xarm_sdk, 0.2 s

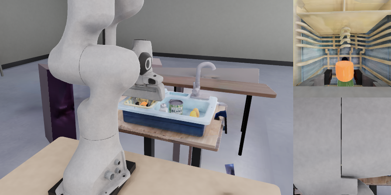R 367 25 64, -1 0 -100, -2 -100 0, 43. Camera -474 -352 467, 85 36 -37, 39 -92 -1
arm.set_servo_cartesian([366.6, 24.6, 63.8, 179.8, 0.6, -1.1])
arm.set_gripper_position(470)

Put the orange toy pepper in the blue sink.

arm.set_servo_cartesian([368.1, 20.5, 60.5, 179.7, 0.3, -1.3])
arm.set_gripper_position(466)
